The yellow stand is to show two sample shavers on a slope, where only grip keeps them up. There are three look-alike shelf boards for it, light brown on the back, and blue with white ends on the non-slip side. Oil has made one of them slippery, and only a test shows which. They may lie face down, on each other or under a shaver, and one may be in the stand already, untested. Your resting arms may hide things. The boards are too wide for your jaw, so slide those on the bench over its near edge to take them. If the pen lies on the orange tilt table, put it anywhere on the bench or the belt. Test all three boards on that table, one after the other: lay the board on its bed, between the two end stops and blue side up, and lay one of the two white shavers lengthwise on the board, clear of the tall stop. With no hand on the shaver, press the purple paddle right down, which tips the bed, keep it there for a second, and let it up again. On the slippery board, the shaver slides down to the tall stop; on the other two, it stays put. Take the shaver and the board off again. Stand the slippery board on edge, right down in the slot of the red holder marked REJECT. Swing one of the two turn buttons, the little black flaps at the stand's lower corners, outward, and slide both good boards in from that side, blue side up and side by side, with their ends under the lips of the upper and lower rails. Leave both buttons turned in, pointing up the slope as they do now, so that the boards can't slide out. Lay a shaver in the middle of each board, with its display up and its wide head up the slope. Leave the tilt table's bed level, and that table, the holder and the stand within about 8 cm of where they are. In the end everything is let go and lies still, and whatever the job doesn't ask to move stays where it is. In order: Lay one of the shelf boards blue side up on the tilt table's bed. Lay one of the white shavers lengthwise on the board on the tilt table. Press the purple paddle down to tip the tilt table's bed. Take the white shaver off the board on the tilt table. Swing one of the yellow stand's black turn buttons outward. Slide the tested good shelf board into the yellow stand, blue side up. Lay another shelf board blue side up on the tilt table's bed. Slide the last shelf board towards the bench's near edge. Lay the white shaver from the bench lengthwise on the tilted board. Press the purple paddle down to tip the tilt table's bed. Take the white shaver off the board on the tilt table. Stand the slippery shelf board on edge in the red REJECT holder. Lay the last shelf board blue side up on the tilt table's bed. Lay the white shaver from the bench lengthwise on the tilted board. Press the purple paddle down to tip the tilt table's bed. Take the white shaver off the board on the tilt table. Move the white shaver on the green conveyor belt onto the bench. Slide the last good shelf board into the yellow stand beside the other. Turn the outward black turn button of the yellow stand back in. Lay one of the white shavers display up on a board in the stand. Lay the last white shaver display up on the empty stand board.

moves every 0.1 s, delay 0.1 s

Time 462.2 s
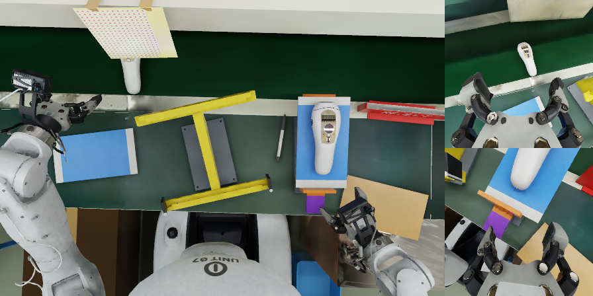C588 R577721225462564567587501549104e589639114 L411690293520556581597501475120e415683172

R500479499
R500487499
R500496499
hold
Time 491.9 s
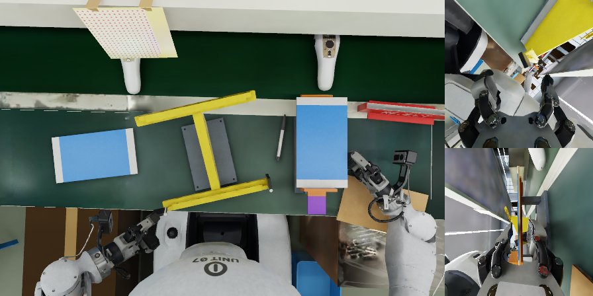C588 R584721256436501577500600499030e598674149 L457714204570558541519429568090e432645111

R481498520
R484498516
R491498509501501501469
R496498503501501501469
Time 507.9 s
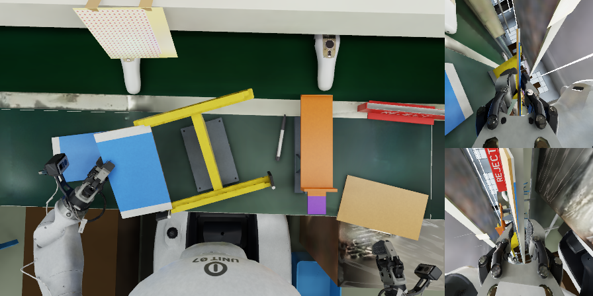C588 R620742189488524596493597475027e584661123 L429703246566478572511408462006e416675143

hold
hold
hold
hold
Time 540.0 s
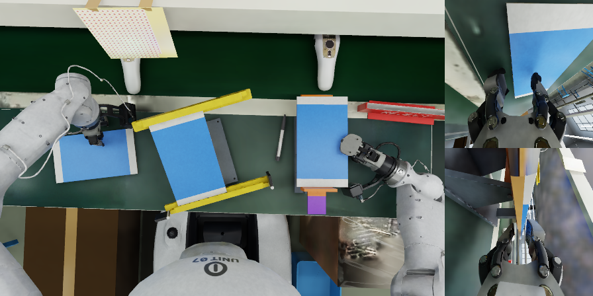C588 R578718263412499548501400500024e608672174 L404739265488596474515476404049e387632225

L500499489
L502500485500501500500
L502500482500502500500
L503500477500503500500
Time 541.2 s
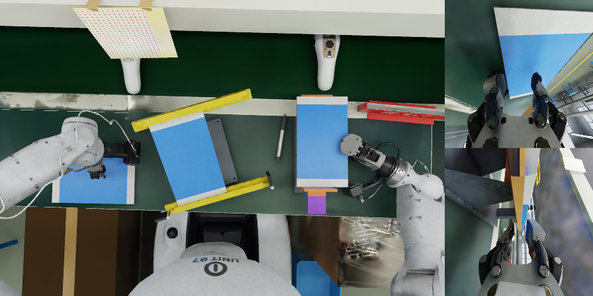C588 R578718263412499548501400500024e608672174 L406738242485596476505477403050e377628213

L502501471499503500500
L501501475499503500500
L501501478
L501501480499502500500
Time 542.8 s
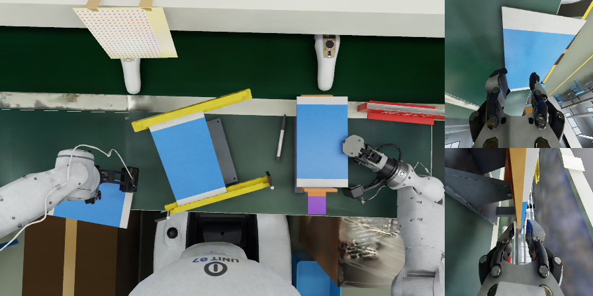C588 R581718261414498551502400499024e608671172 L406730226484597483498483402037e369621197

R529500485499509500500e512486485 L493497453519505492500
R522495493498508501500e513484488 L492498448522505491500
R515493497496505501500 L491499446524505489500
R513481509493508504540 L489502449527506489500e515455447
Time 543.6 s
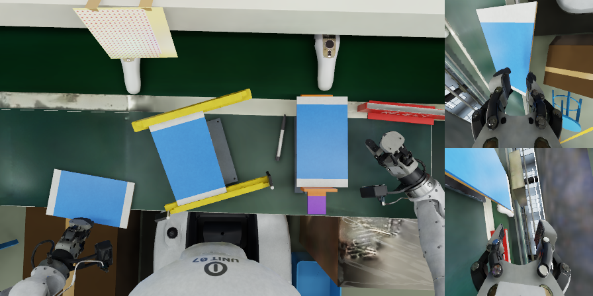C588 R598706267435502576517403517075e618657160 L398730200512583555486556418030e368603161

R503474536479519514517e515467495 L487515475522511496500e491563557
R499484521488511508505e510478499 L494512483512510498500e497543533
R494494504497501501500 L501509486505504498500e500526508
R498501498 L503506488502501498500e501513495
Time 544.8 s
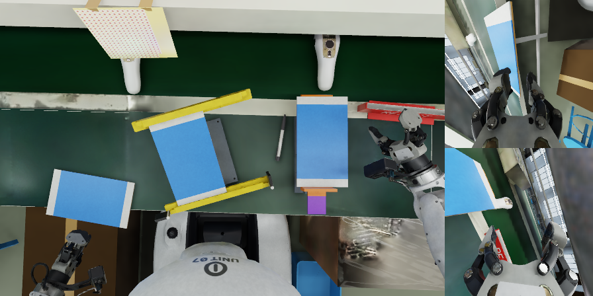C588 R600698278451511586536412532100e623646157 L395735193524565572483576438030e365621171

hold
hold
hold
hold
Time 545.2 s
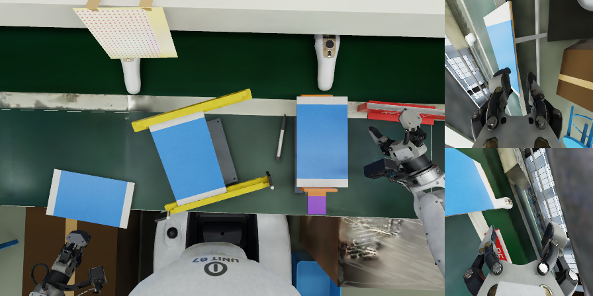C588 R600698278451511586536412532100e623646157 L395735193524565572483576437030e365621171

hold
hold
R496500511494506504500
R492500521488511508500
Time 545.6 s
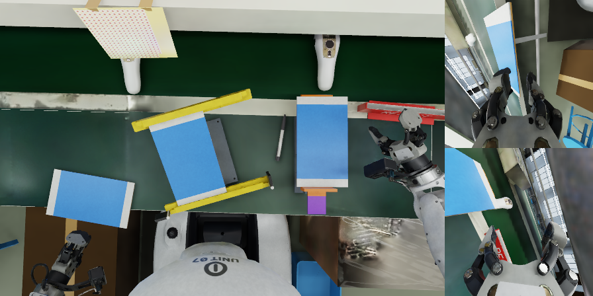C588 R600699279453513587537413533100e623647158 L395735192524565572483576437030e365621171

R483499531484516512500
R480501538481520514500
R474504540480520516500
R475506542480520516500
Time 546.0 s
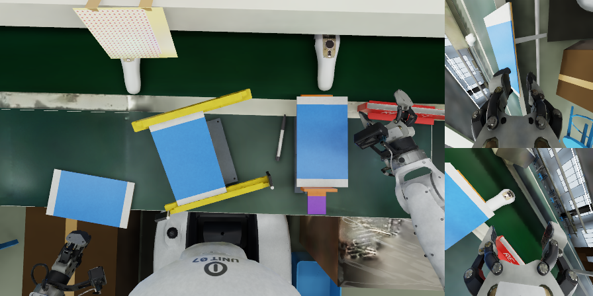C588 R597702292473531591561432541100e622650162 L395735192524565572483576437030e365621171

R475507543480521516500
R475507545480521516500
R473509547481521516500
R475512548481521516500
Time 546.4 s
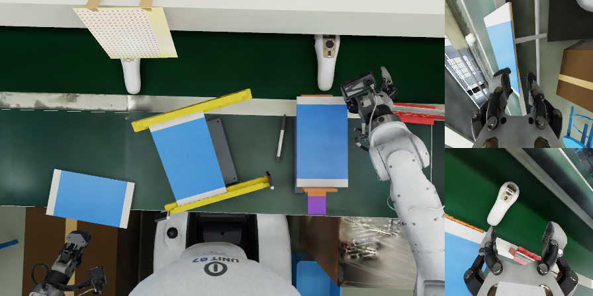C588 R590710307493556582585460534100e613665178 L395735192524565572483576437030e365621171

R474516547480521517500
R475518546480521516500
R477518540483518514500
R480517535485516512500
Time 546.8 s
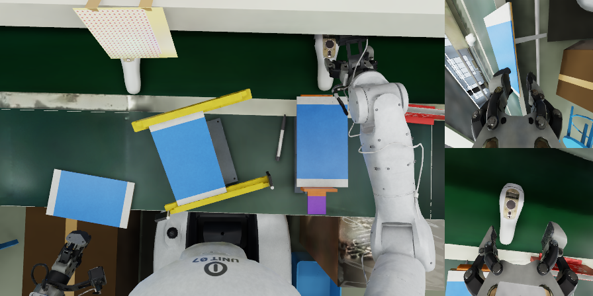C588 R582719323502578563598488513100e595674205 L395735192524565572483576437030e365621171

R486516525488512509500
R487512520491509506500
R493507510496505503500
R495501504
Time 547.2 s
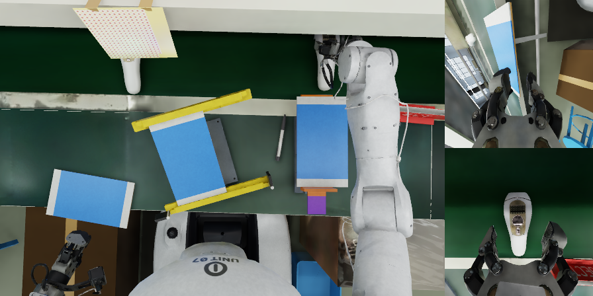C588 R577725332502586550600500497100e583670221 L395735192524565572483576437030e365621171

hold
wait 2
R499511503
R499522505
R498530505499499500500
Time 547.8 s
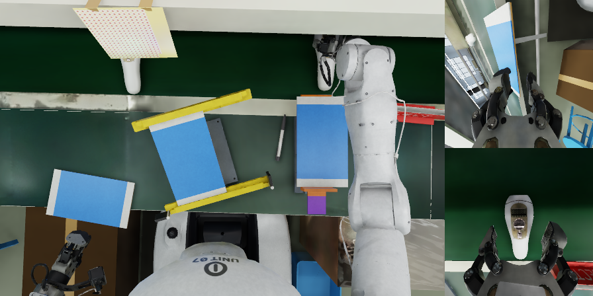C588 R577728333502586551600500496100e581669223 L395735192524565572483576437030e365621171

R498531506
R499526505
R499521504
R499511503499499500460
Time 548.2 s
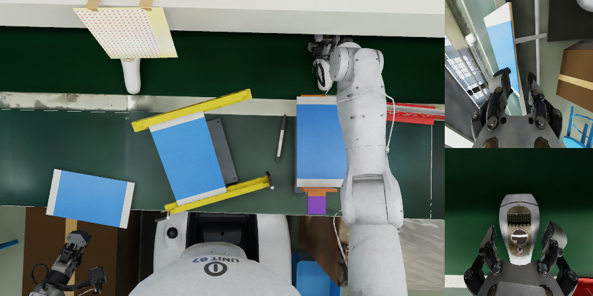C588 R577739335501586550600500497100e577668226 L395735192524565572483576437030e365621171

R498503501499499500460
R499499501500500500460
R499499501500500500460
R499499501500500500460
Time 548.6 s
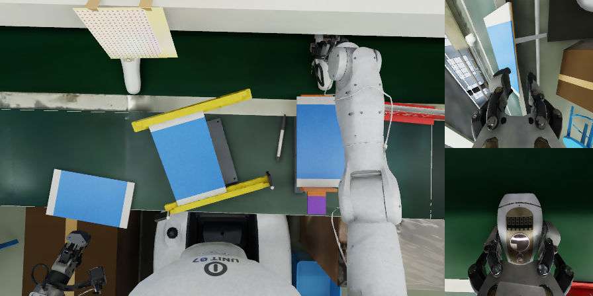C588 R577741336501587549600500497080e576667228 L395735192524565572483576437030e365621171

R499499501500500500460
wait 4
R500486500
R500473500
R505468501502497500490
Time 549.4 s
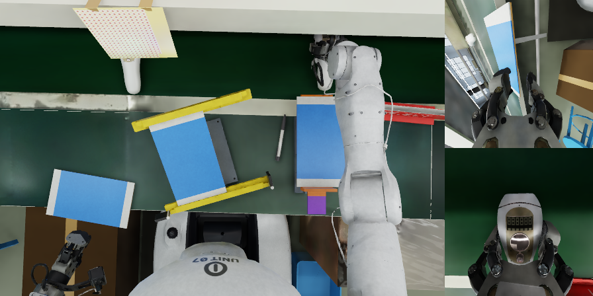C588 R576738335501588548600500498080e577667227 L395735192524565572483576437030e365621171

R510473498501494500490
R519476492501487499490
R524475490501481500490
R529474484500481500490
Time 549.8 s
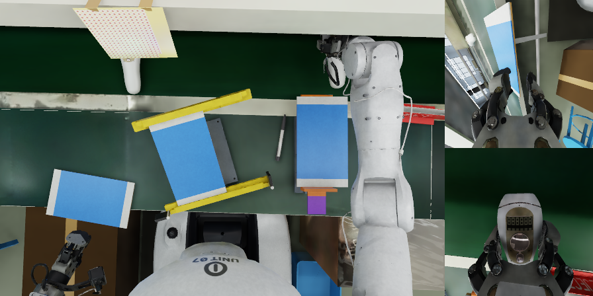C588 R579727334493587549599500513080e584667224 L395735192524565572483576437030e365621171

R528473479500482500490
R521474473501489501490
R516477468500496502490
R505483460499505504490
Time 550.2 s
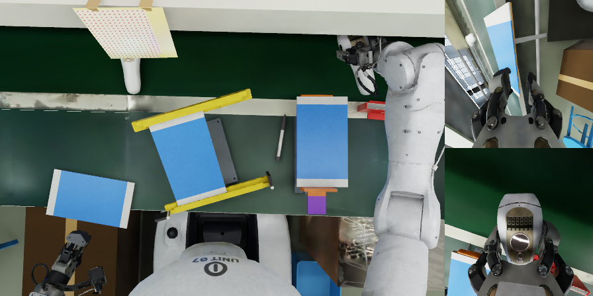C588 R587717324482587546594502534080e596666216 L395735192524565572483576437030e365621171

R499486455498513505490e527508457
R487490443497521507490e526509447
R482492435497527506490
R472495432498520503490
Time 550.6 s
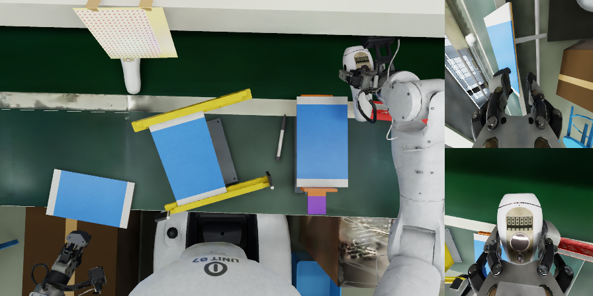C588 R585711305486587548599512508080e605669200 L395735192524565572483576437030e365621171

R469495435499512499490
R469496447500502494490e522485469
R469498456501495491490e525477483
R477501468501493490490
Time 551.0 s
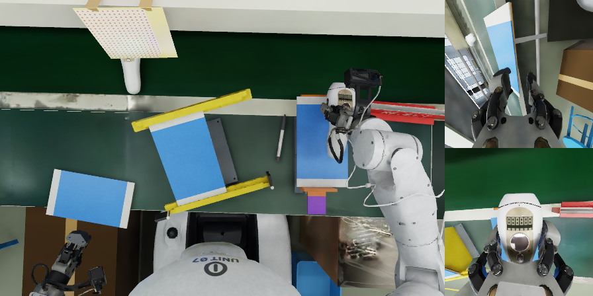C588 R573709282496587549599509493080e610670184 L395735192524565572483576437030e365621171

R479502477501493493490
R489501488500496497490
R496501495e505494501
Re504495502
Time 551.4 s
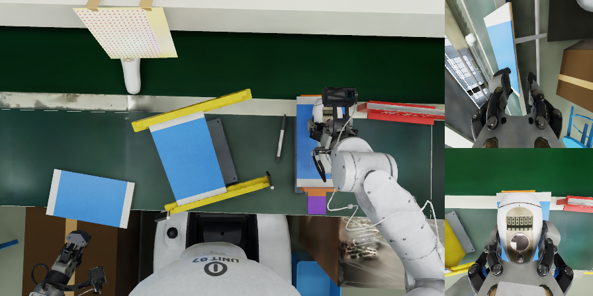C588 R566709274499587549600501500080e613666182 L395735192524565572483576437030e365621171

R502499501
hold
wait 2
R502508500499501499490
R502516500498501499490
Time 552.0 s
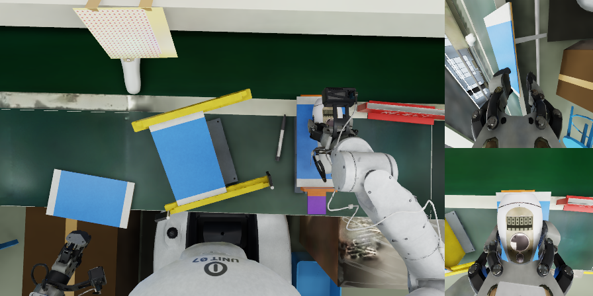C588 R567709274499587549600501500080e614665182 L395735192524565572483576437030e365621171

R500519499
R499517499498500500490
R499515498e500500502
R499514500e501499501
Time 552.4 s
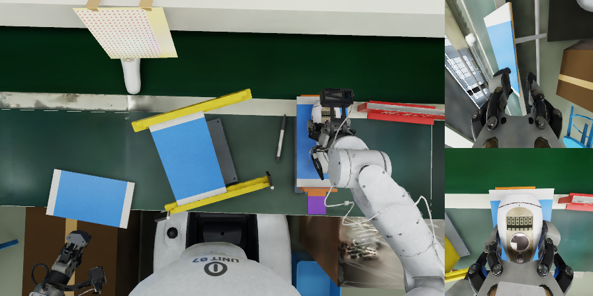C588 R567716274500588547600500499080e613666182 L395735192524565572483576437030e365621171

R500508500500500499525
R500503499500500500525
R499501499500500500521
R500501499500500500505
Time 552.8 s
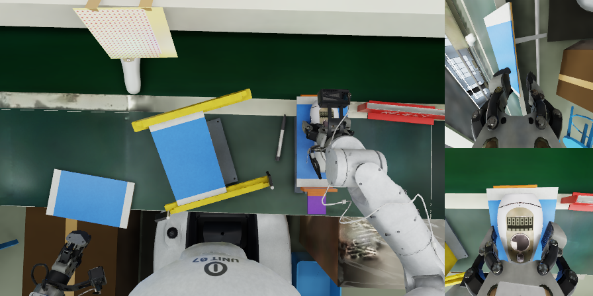C588 R567718275501588547600500499101e613666182 L395735192524565572483576437030e365621171

hold
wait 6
R500485496
R500471493
R500465494
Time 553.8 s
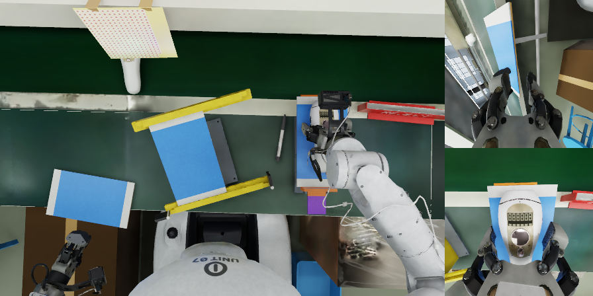C588 R567715273501589546600500499103e614665182 L395735192524565572483576437030e365621171

R500467494
R502477492501499501500
R504485491501497503500e514480489
R510498478502493507500e519470459
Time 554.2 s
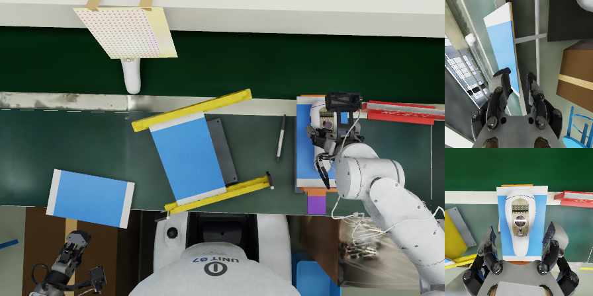C588 R567704270498588547600502500103e618659180 L395735192524565572483576437030e365621171

R516505468505490510500
R522513448506485512500e483490391
R526516434509481514500e457493371
R530515423511479510500e444481371
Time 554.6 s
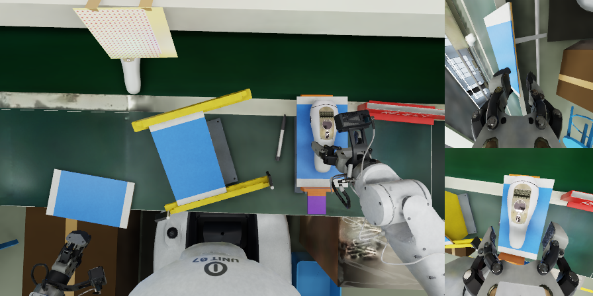C588 R569704261478582552597514519103e618653158 L395735192524565572483576437030e365621171

R533513418513478504500e440465387
R527513423513482498500e439463411
R519516430513486496500e438467431
R511521449509496496500e445480455
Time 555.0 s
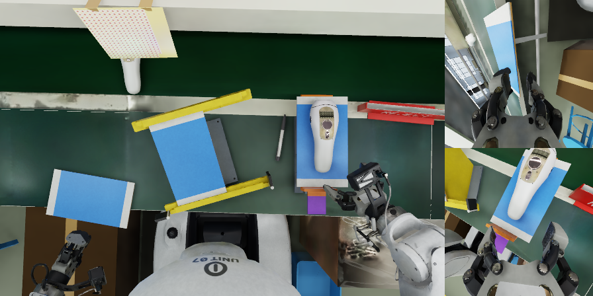C588 R575707237459570559587510549103e599647124 L395735192524565572483576437030e365621171

R504521468508502497500
R499522481506502499500
R499525489503502500500
R499523496e504501502
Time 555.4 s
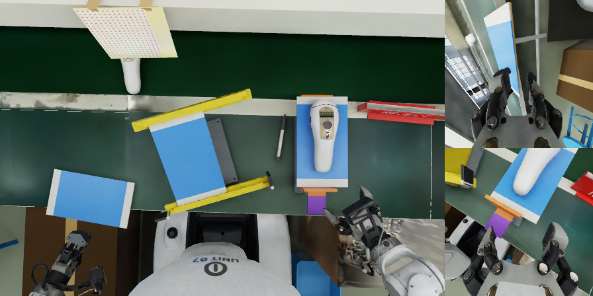C588 R577716225461565566586500550103e583643112 L395735192524565572483576437030e365621171

R499521499e511500504
R499520498
R500518499
R501518499
